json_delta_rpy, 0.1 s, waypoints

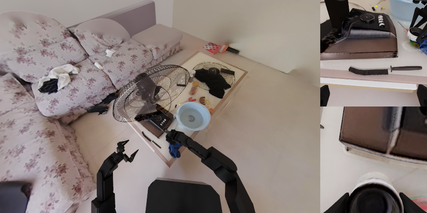R 629 146 60, 22 45 -87, 89 -45 -1, 54. L 521 402 161, 74 -53 -40, -58 -81 0, 99. Base. Camera 420 162 908, 50 8 -86, 8 -100 -4

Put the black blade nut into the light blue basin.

{"right": {"position": {"x": 4.5, "y": -3.8, "z": 14.8}, "rotation": {"roll": 1.5, "pitch": -1.1, "yaw": -2.9}, "grip": 0.44}, "left": {"position": {"x": 0.7, "y": 0.9, "z": 0.6}, "rotation": {"roll": -0.2, "pitch": -0.3, "yaw": -0.1}}}
